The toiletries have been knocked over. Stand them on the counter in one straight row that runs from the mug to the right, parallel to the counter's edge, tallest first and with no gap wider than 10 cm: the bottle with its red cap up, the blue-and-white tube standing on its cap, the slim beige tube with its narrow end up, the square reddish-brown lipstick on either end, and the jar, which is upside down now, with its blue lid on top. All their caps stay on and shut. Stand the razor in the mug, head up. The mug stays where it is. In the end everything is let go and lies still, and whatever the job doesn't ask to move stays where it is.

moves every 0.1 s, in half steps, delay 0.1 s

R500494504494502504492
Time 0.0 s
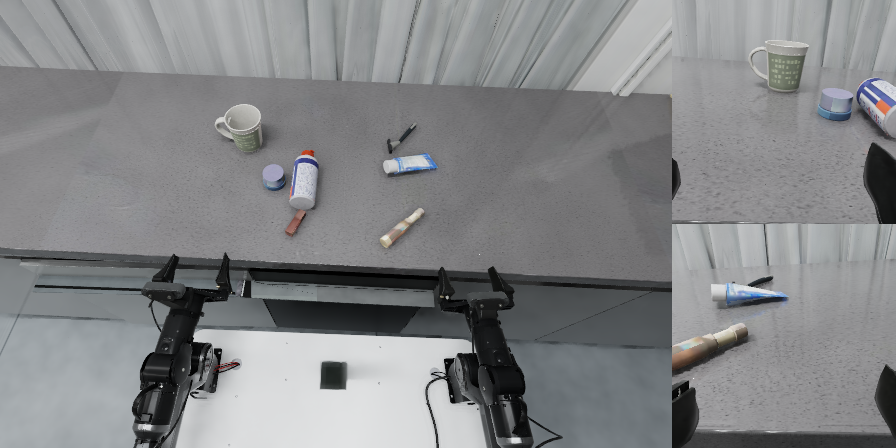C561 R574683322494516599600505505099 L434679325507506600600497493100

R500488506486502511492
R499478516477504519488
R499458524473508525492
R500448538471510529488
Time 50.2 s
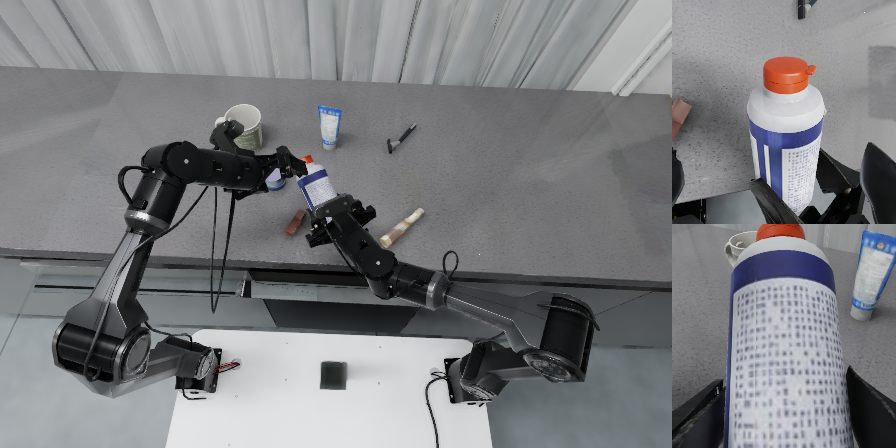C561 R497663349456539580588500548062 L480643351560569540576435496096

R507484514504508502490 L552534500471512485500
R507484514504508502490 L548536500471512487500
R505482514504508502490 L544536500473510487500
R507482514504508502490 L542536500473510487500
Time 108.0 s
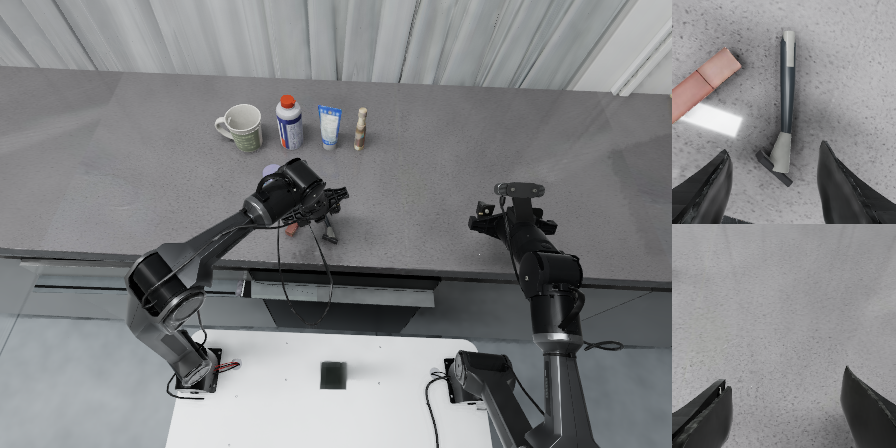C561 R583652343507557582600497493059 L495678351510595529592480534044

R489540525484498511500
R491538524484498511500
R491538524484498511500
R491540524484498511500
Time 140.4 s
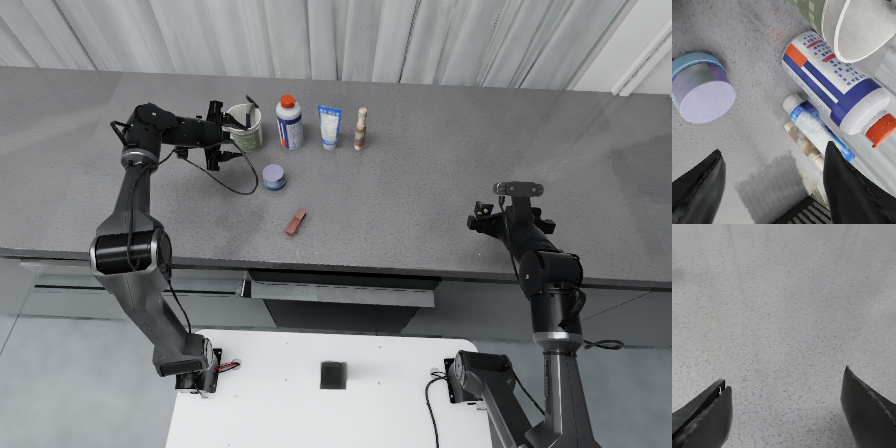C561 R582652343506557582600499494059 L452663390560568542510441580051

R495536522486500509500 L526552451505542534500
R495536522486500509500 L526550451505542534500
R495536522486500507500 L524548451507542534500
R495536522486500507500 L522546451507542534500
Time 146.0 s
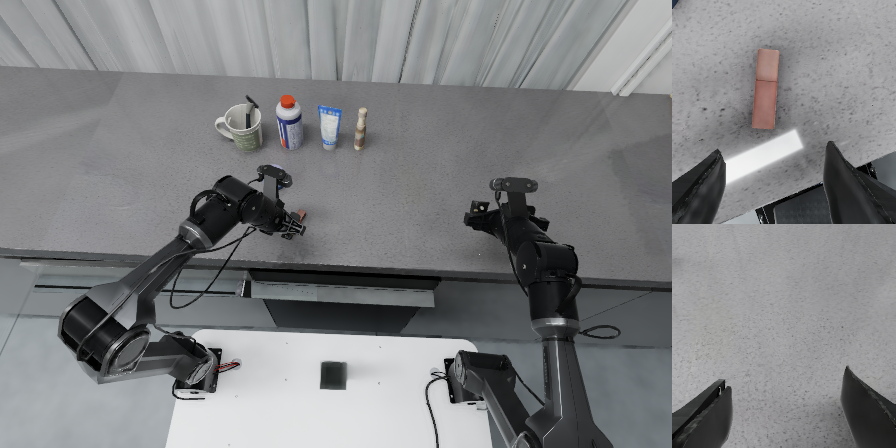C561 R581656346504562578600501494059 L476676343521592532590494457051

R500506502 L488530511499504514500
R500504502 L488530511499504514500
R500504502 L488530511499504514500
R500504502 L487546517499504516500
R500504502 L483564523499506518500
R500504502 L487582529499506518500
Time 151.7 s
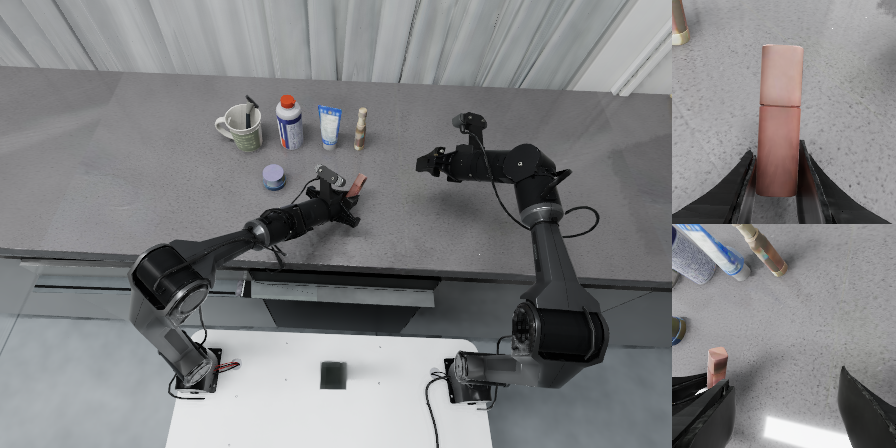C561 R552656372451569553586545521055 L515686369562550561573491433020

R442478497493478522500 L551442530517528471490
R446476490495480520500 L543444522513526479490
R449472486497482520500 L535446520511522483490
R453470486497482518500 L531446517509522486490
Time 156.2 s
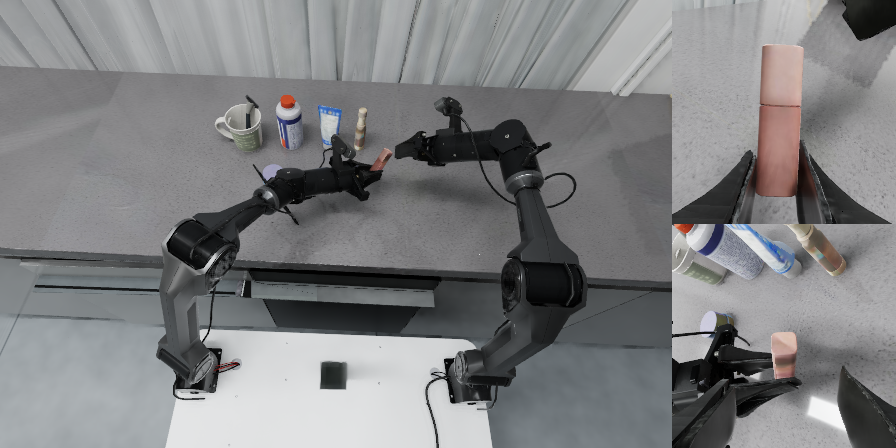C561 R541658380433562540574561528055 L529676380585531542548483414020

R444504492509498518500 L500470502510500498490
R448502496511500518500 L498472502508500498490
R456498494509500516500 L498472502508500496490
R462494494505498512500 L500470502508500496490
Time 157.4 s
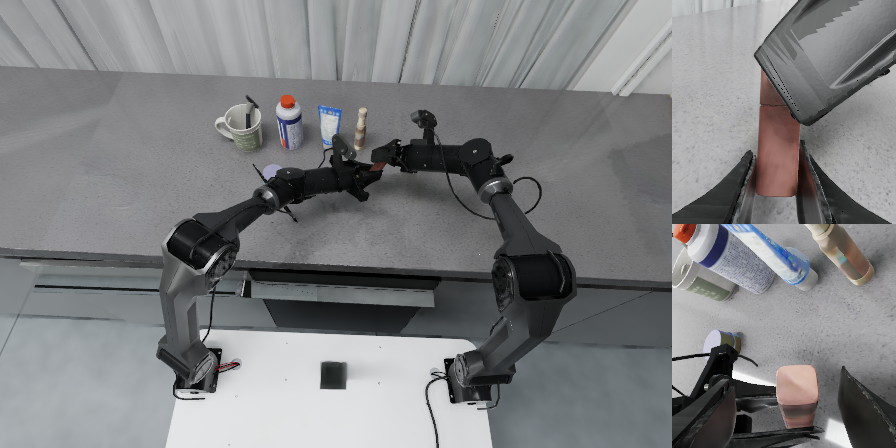C561 R530667385430555546570566528055 L529676380585531542547487413020

R479476483504494506500 L498472502510500500490
R481476481504492506500 L500472500512500499490
R483476481504492504460 L500472502510500498490
R483476479504490504460 L498472502512500499490
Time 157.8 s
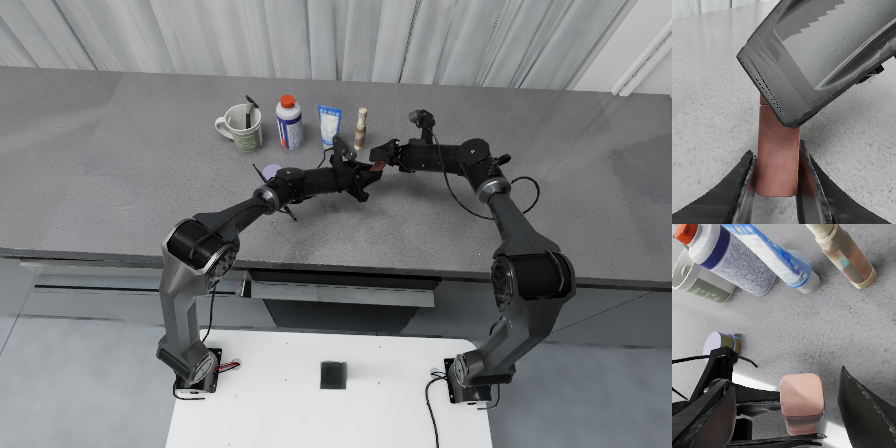C561 R529667385430554546570565529048 L529676380585531542547490412020

R483476479504490504460 L498472502510500498490
R479472475504488506479 L498476502508500498490
R479470475504490506482 L500476502510500500490
R479470475504490506482 L500476502510500500490
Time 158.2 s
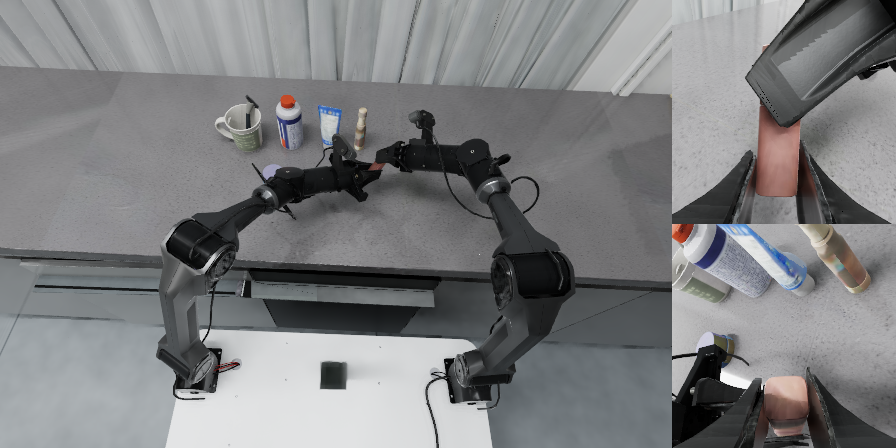C561 R530668386431555547571563531019 L528676380585531542546493412020

R479470473504490506482 L500476502510500500490
R479470473504488506490 L500476502510500498490
R479472473504490506490 L500476500508500498490
R479472473502490506490 L500476500508500498490
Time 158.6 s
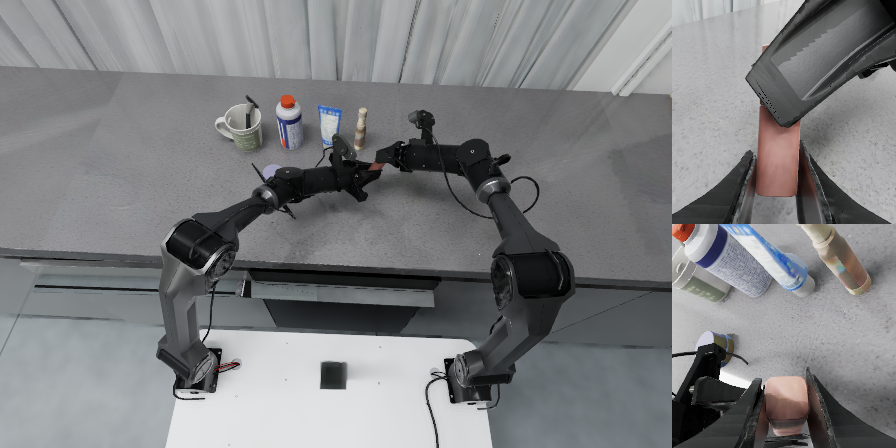C561 R530668386431555547571562533019 L528676380585531542546494412020

R479472473502490506490 L500476500508500498490
R479472473502490506490 L500476500508500498490
R479472473502490506490 L500476500508500498490
R479472473502490506490 L500476500508500498490
R479472473502490506490 L500478500508500498490
R481474475500492506490 L500478498506500498490
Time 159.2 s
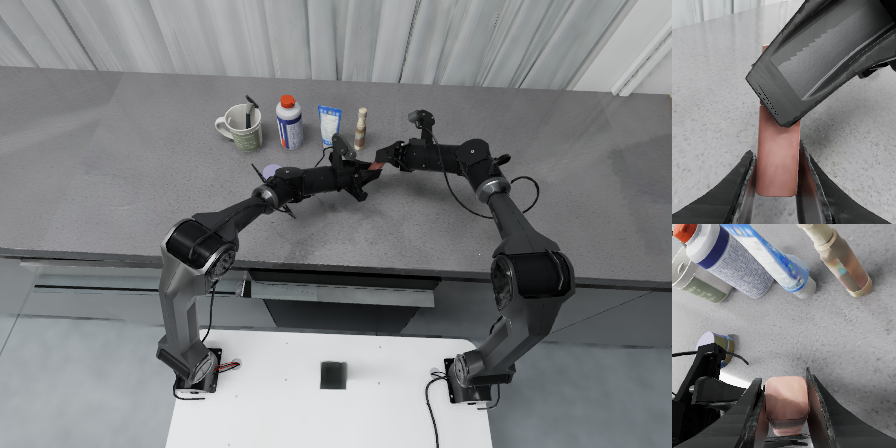C561 R529667387431554548571561534019 L528675380585530543546494412020

R483480477500492506490 L500482498
R483486479498492506490 L502488498
R483490479496492506490 L502492500
R485490479496494506490 L502492500
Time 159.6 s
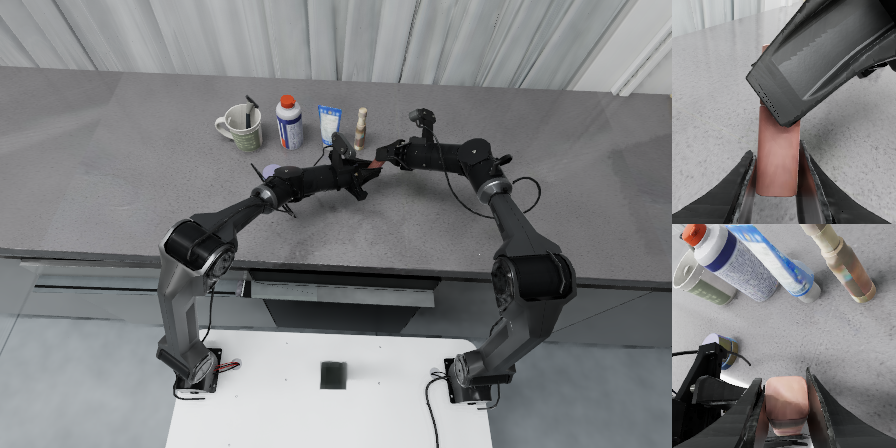C561 R529666386431553548571561535019 L528674380585529543546496411020

R485490479496494506490 L502492500
R485490479496494506490 L502492500
R485490479496494504490 L502492500
R483490479494494504490 L502492498
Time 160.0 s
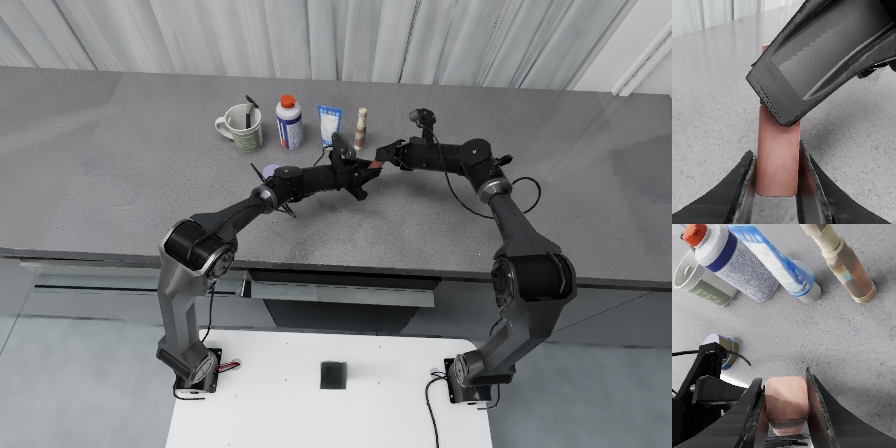C561 R529666386430553549571561535019 L528674380585529543546496411020

R483492481494494504490 L502494500
R483494481494494504490 L500496500
R483494481494494504490 L500496500
R483494481494494504490 L502496500
R483494481494494504490 L500496500
R483494481494492504490 L500496500
R485494483496494504490
R485496483496494504490
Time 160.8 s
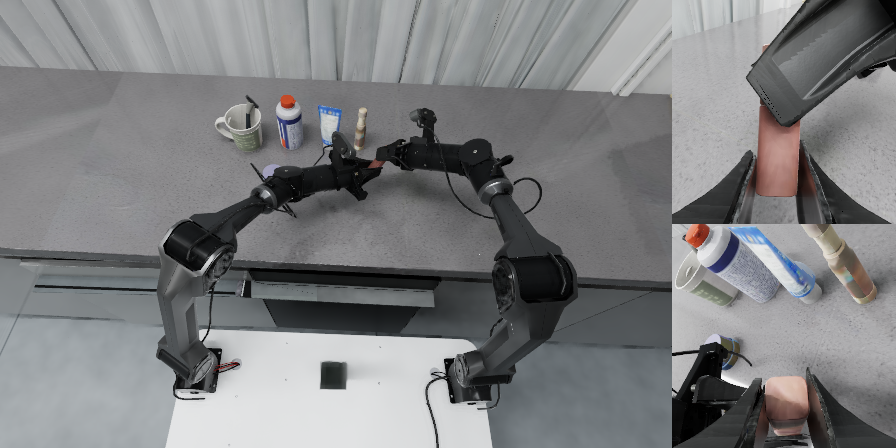C561 R529665386430553549571561536019 L528673380586529543546496411020

R485496483496494504490
R485498485494494504490
R485500485494494504490
R485500485494494504490
R485498485494494504490 L500500502498500500528
R485498485494494504490 L500502502498500500528
R487498487496494504490 L500502502498498500521
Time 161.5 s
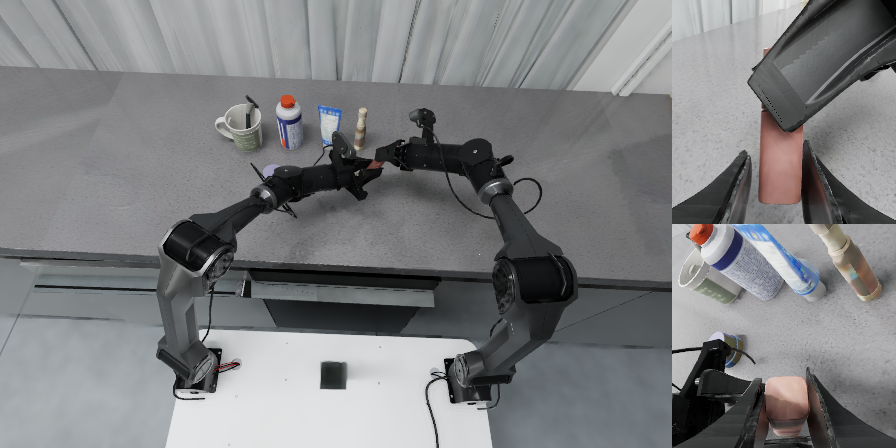C561 R527664384428553545569563536019 L528673380586528543545497411034

R510498510 L500504502
R523498523506510498490 L500504502
R523500525506510498490 L500506502
R523502527508510496490 L476502491
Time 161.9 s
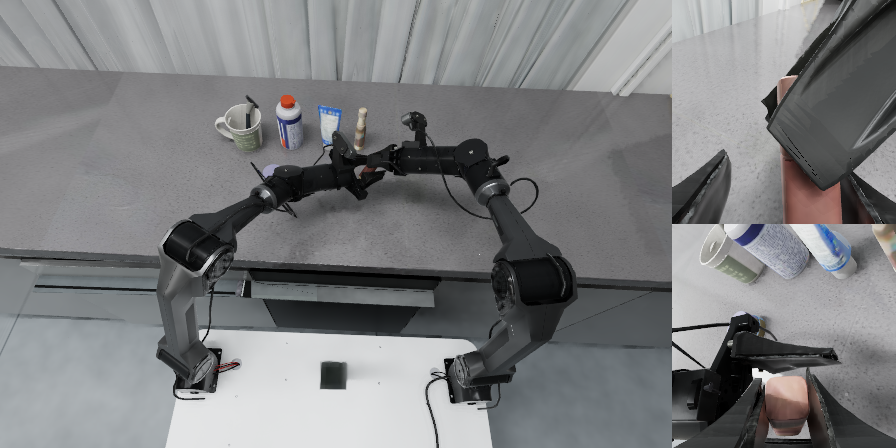C561 R523664380425552540565565538019 L528672380586528543545497411046

R525502529510510494490 L453500480
R525502531510510494490 L431502473494492502500
R525502531512508491490 L417504474492484502500
R525502531512508491490 L427506477492484500500
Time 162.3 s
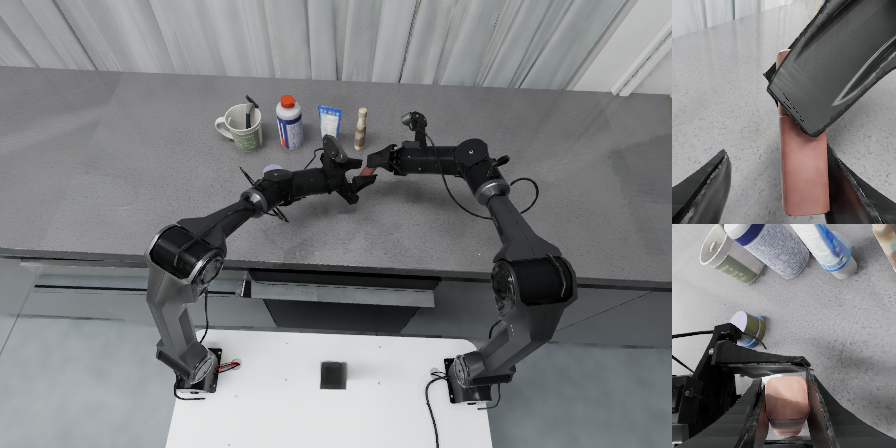C561 R523664380425552540565565538019 L521672376585530544547497412046

R530502543512514489490 L430522491490472502500
R534504553509518486490 L430536505488460507500
R541506578515524475490 L422544511486452509500
R548510600520528465490 L420544511484450509500
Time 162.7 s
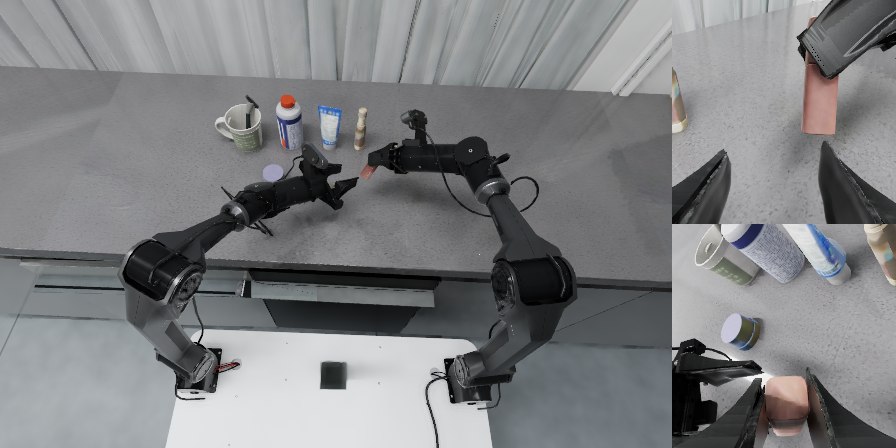C561 R524663382427554542569561539019 L510673375576533556560496420046

R553514614526530459490 L422540507483454513511
R557512620530530457490 L422536505481456515511
R559506622532530457490 L420530506479460517516
R561496623536530456490 L420528504479462519511
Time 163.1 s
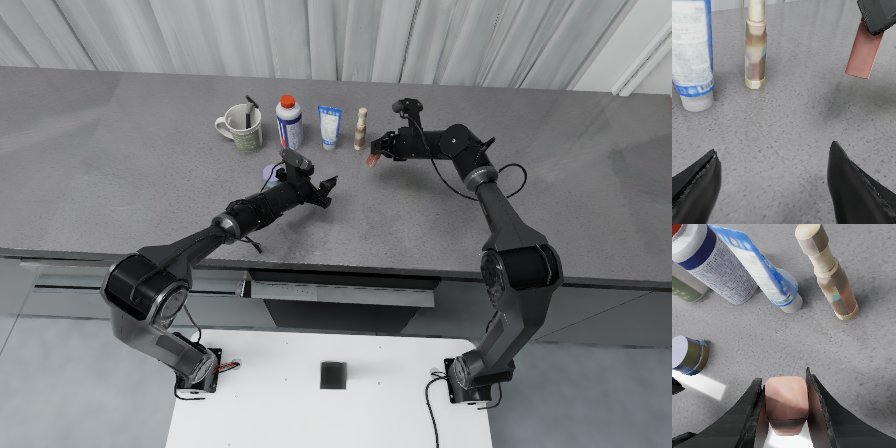C561 R528666393443564551582543537019 L496676377555542572581495441059

R562494625538528458490 L420526504479462519516
R562488627542526456490 L420526504479462521511
R557484618542524460490 L416522504479462519516
R553476604543520466490 L422518505479464515511
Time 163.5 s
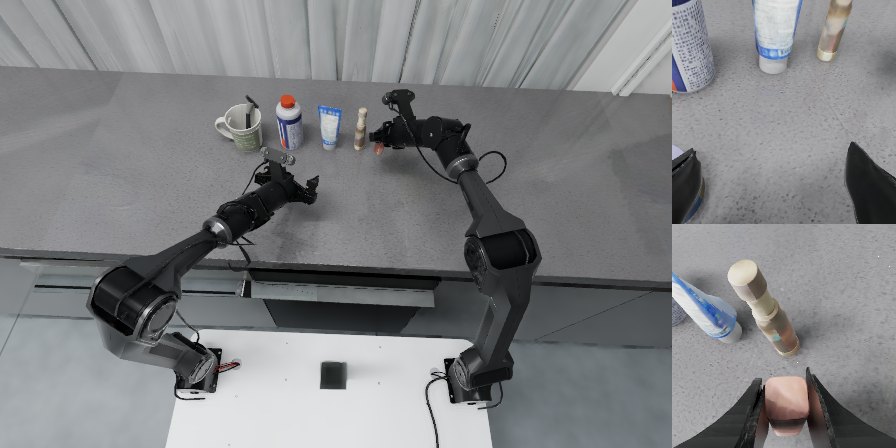C561 R532672407463570561592520533019 L482678377533554577593497463079

R544466584539514474490 L440514505485474513506
R535468571535510482490 L446514506486480511500
R533468561533508487490 L450512508488486511500
R530470555534506489490 L454512510490488508500
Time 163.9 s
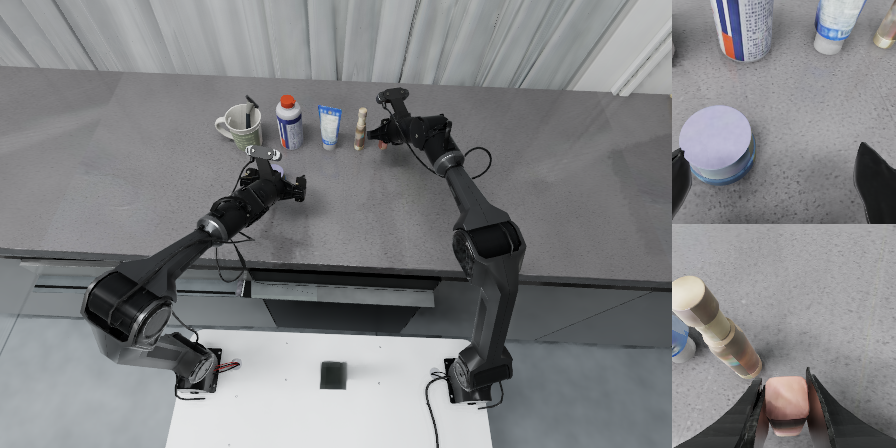C561 R534676414474572565595508529019 L473679377519563575598497478088

R528466553534506491490 L464512510492490508500
R528466547532504491490 L470512509494492508500
R526468543530504493490 L472510509494494508500
R526468541530502493490 L474510509494496508500
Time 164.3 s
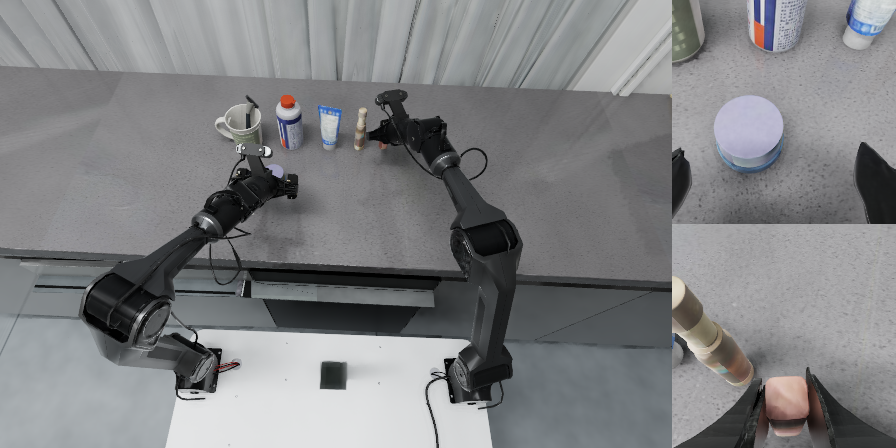C561 R535678415476571566596506528019 L468679377514567573599496485088

R526466541530502493490 L474510509494496508500
R526464541530502493490 L478510509496498508500
R526460541530502493490 L478510509496498508500
R526458541530502493490 L478510509496498508500
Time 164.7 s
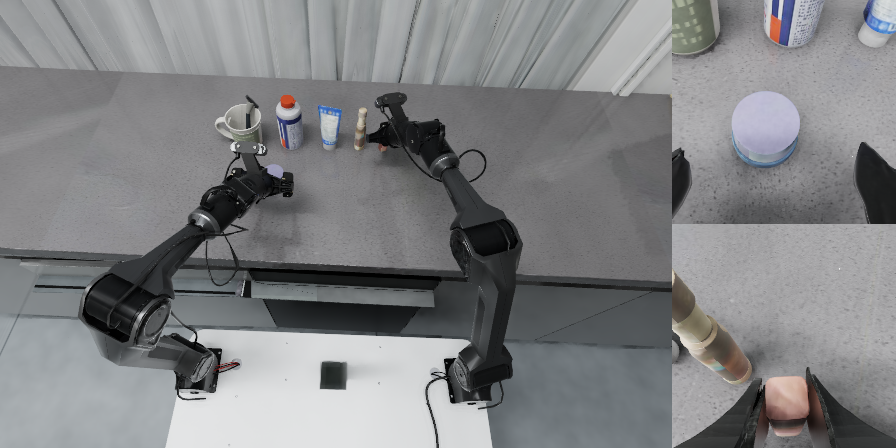C561 R535680415476571566596506527019 L465679377511569571599496488088

R526456541530502493490 L482510509498498508500
R526456541530502493490 L486510509500500508500
R524458537526502495490 L490510508500500508500
R517466529522502497490 L492510510502502508500
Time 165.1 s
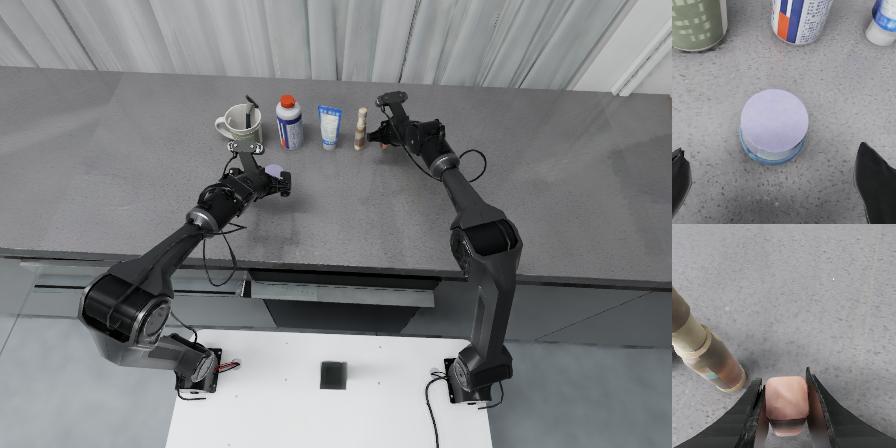C561 R536679417478569569596504527019 L464679377510570570599496490088

R513468527520500497490 L492510510502502508500
R513468525520500497490 L492510510502502508500
R513468525518500497490 L492510510502502508500
R513468525518502499490 L492510510502502508500
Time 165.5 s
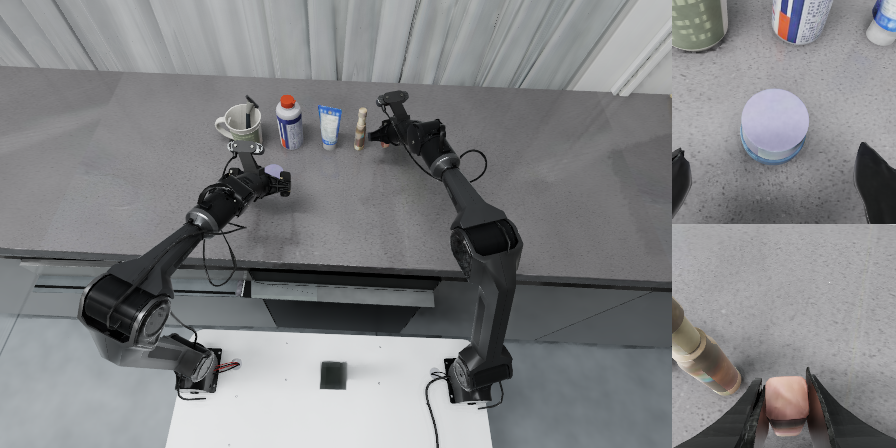C561 R536679417478568570596503527019 L463679377510571570599496490088

R513468525518502499490 L494510508500500508500
R511466526518502499490 L496510506
R511466526520502499490 L498510504
R511466526520502499490 L498508504
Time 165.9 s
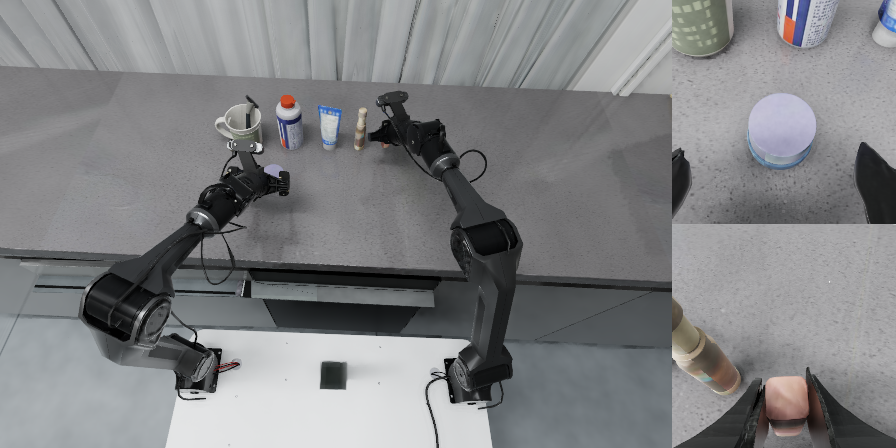C561 R536679417478568570596503528019 L463679378508570571599499490088

R511466526520502499490 L498508504
R511466524518500499490 L498508502
R511466524518500499490 L500506502
R511466524518500499490 L500508502
R511466524518502499490 L498508502
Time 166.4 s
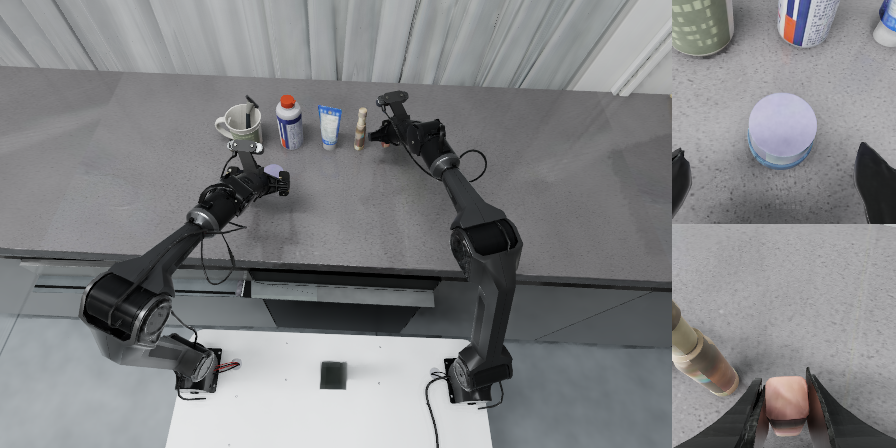C561 R537679418479568570596502528019 L462679378508570571599499490088

R511466524518502499490 L498506502
R511468524518502499490 L498506502
R511466524518502499490 L500508502
R511466524518502501490 L498508502
R509466524518500501490 L498506502
R509466524518500499490 L498506502
R511466524518500499490 L500508502
R511466524518502499490 L500506502
R511466524518502499490 L500508502
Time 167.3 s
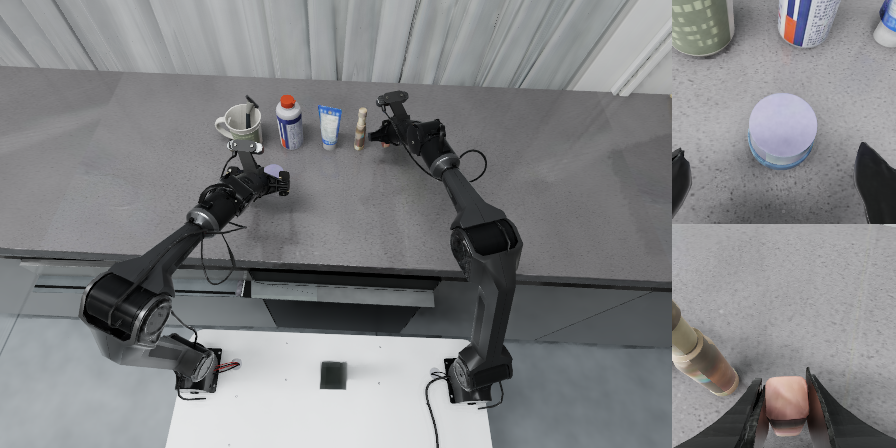C561 R537679418479568570596502528019 L462679378508570571599499490088

R513474533520502501490 L500520510
R516480541524502501490 L503532518
R516488545526502501490 L508550536
R518494543526502501490 L512564550
R516488535522502501490 L510548540
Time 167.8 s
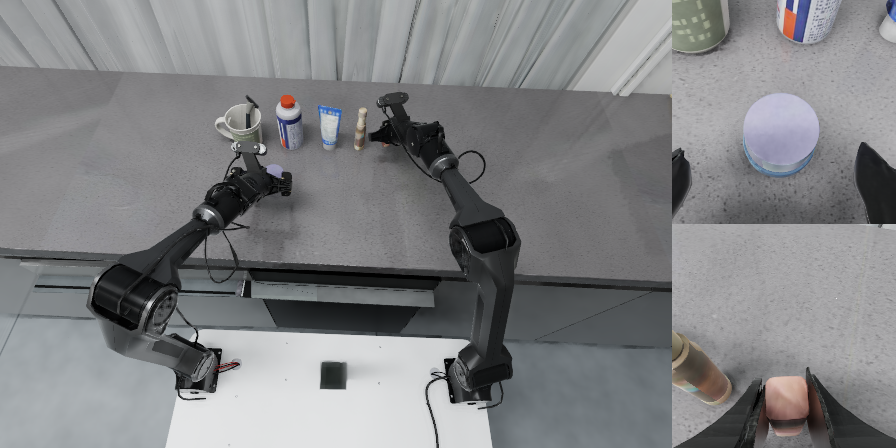C561 R537681420479566572596502527019 L463684381508571570599499490088

R513486529522502501490 L507532534
R511484528522502501490 L505522530
R511482526520502501490 L503518528
R509480526520500501490 L503516522
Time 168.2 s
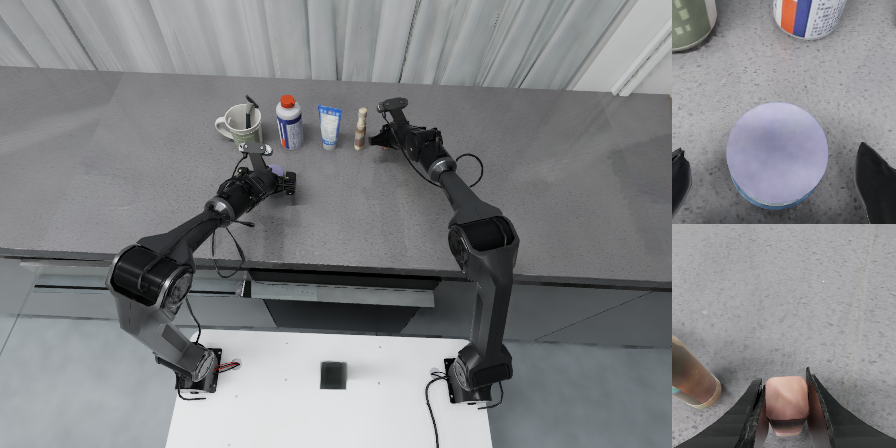C561 R538686421479565573596501527019 L465691386508571570599499490088

R511486522516500499490 L501508514
R511492520512500499490 L500504510
R513488519512502499490 L498500508
R513484519514502499490 L498500506
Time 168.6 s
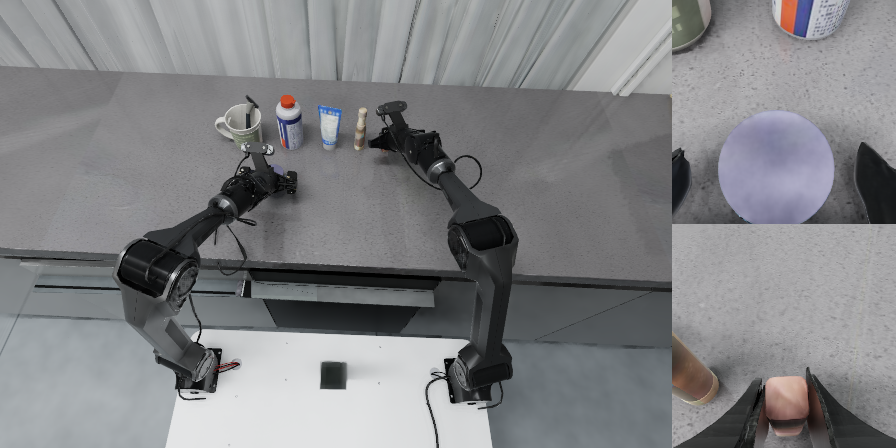C561 R538688421479566572596502527019 L465693388508571570599499489088

R513486519512502497490 L498498504502500500460
R513488517512502497490 L500498504502500500460
R513490517512502497534 L500498502500500500460
R513492517510500498534 L498500500500500500460
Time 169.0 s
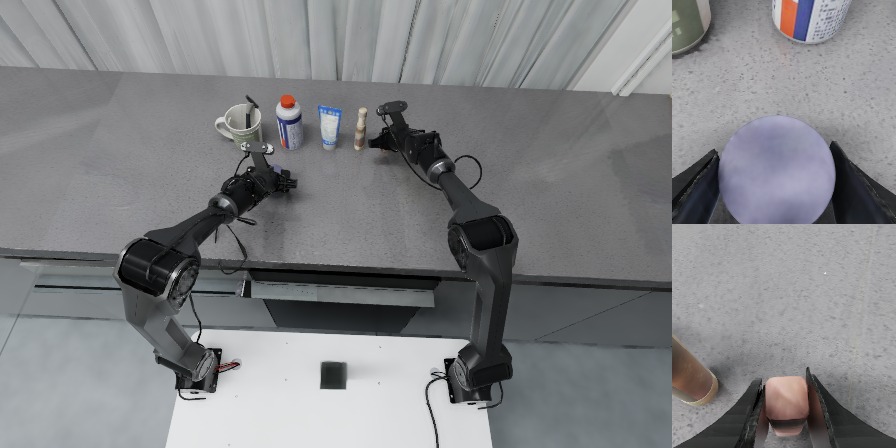C561 R538688421479566572596502526022 L465693389508570571599499489055

R511482520514500499525 L498500500500500502460
R509466522518500499506 L498500500500500500460
R509452526522500501500
R509446528524502501500
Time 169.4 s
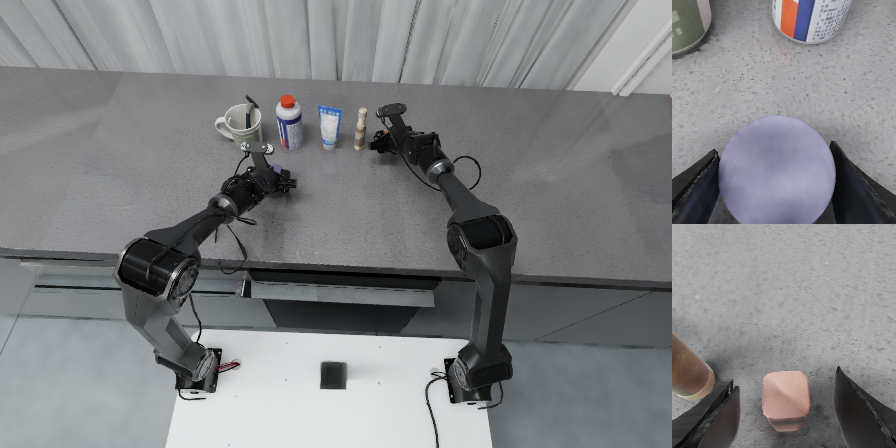C561 R538690420479567571596502527050 L465693389508570571599499489055

R515430511524502501500
R518416493522502501500
R527402475520502501500
R534398462518502499500
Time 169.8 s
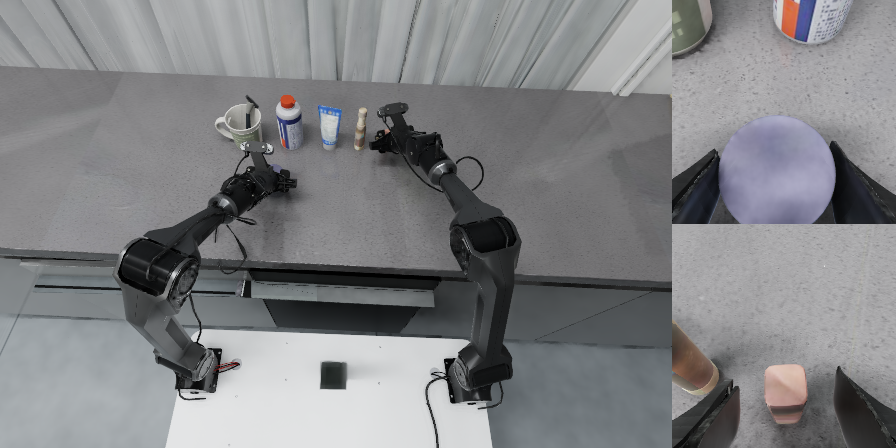C561 R538686418479566572596502526050 L465693389508570571599499489055

R538408460516504499500
R546426456514506499500
R554444452514508499500
R558454451512510499500
